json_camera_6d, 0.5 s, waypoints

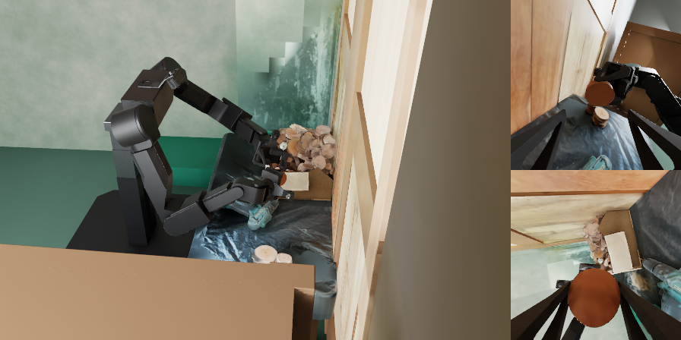R 87 33 1787, 49 -25 83, -20 90 39, 61. L 74 -16 1856, 23 51 -83, -93 -13 -34, 84. Camera 1284, 0 -83 -56
{"right": {"position": [0.087, 0.033, 1.787], "rotation": [0.845, 0.364, -0.393, -0.205, 0.898, 0.390], "gripper": 0.061}, "left": {"position": [0.074, -0.016, 1.856], "rotation": [0.282, -0.852, -0.440, -0.930, -0.132, -0.342], "gripper": 0.084}}

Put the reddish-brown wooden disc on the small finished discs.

{"right": {"position": [0.057, 0.114, 1.709], "rotation": [0.828, -0.001, -0.561, -0.080, 0.990, -0.120], "gripper": 0.048}, "left": {"position": [0.064, -0.040, 1.897], "rotation": [0.291, -0.853, -0.434, -0.926, -0.137, -0.353], "gripper": 0.085}}
